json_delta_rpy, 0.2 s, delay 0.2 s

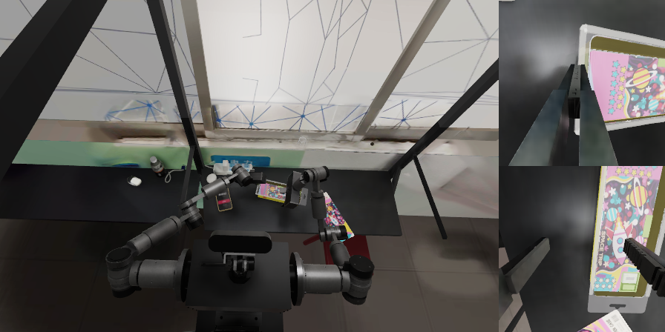R 436 -207 114, 11 19 -98, 99 -14 8, 70. L 547 -70 57, 24 -34 -91, -15 -94 31, 0. Camera -134 -8 1361, 52 -1 -85, 2 -100 3

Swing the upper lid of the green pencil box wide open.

{"right": {"position": {"x": 10.3, "y": -5.2, "z": -2.9}, "rotation": {"roll": 0.0, "pitch": 0.9, "yaw": 0.0}, "grip": 0.62}}
